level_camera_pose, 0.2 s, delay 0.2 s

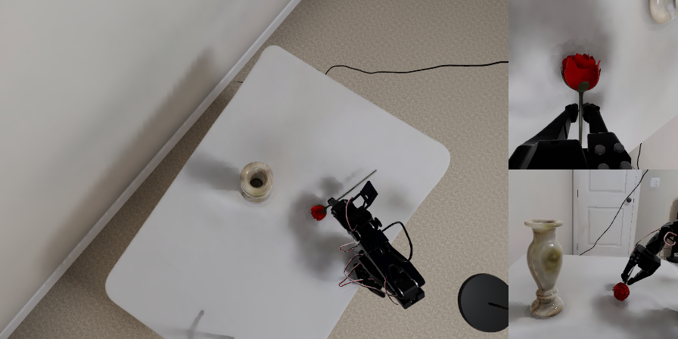R 191 919 79, -23 87 43, -57 -48 66, 2. Camera 975, 0 99 17, 100 0 0
R548730270477587543443452566002

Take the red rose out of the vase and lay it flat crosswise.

R548733270478588542441453566000
